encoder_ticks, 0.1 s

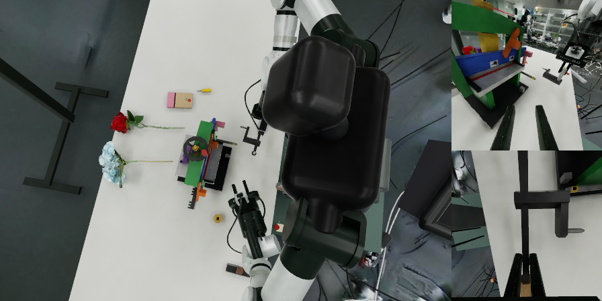R joints -56 -71 102 -129 -17 40 -71, 127 -177 95, 4 30 -95, 100 -10 1, 10. L joints -24 59 -85 -93 48 -44 101, 168 106 123, 47 -85 -26, -84 -52 17, 30. Camera 198 234 1250, 5 -22 -97, -98 -22 0
1410,1241,3210,586,1850,2502,1246,10,1769,2720,1084,995,2594,1549,3197,30

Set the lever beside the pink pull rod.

1379,1308,3227,671,1813,2463,1202,0,1769,2720,1084,995,2594,1549,3197,30
